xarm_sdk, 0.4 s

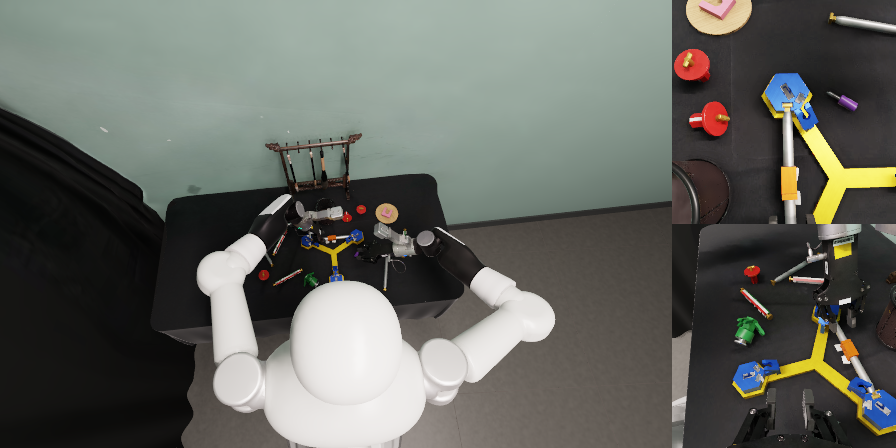R 418 -95 142, 11 86 -49, 97 -20 -13, 25. L 538 53 55, 3 -39 -92, -100 -5 -1, 27. Camera 0 -2 1267, 44 0 -90, -5 -100 -2
right.set_servo_cartesian([418.3, -95.2, 141.7, -165.0, -59.2, 65.3])
right.set_gripper_position(309)
left.set_servo_cartesian([538.3, 53.2, 55.2, -179.6, -22.8, -87.1])
left.set_gripper_position(331)

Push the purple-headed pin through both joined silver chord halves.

right.set_servo_cartesian([416.4, -95.2, 140.8, -164.8, -59.1, 65.2])
right.set_gripper_position(321)
left.set_servo_cartesian([537.6, 53.1, 52.3, -179.6, -22.6, -87.2])
left.set_gripper_position(341)
